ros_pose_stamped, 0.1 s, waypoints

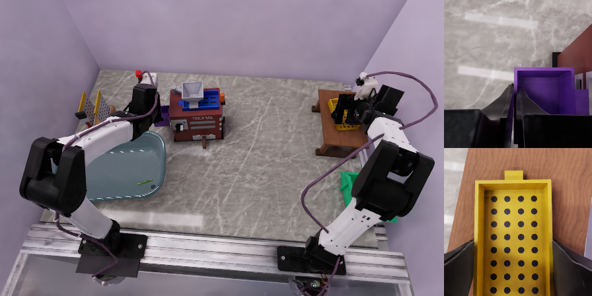R 485 -439 126, 81 12 -58, 14 -99 -1, 74. L 442 245 120, 81 15 -57, 15 -99 -4, 3. Camera -104 -37 849, 49 3 -87, 7 -100 1
right_pose: {position: {x: 0.4850, y: -0.4385, z: 0.1258}, orientation: {x: -0.886, y: -0.062, z: -0.459, w: 0.035}}
right_gripper: {position: 0.0738}
left_pose: {position: {x: 0.4423, y: 0.2446, z: 0.1197}, orientation: {x: -0.884, y: -0.059, z: -0.460, w: 0.055}}
left_gripper: {position: 0.0029}

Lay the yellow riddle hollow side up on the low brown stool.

right_pose: {position: {x: 0.4850, y: -0.4385, z: 0.1258}, orientation: {x: -0.886, y: -0.069, z: -0.456, w: 0.035}}
right_gripper: {position: 0.0860}
left_pose: {position: {x: 0.4483, y: 0.2450, z: 0.1317}, orientation: {x: -0.873, y: -0.057, z: -0.482, w: 0.047}}
left_gripper: {position: 0.0000}
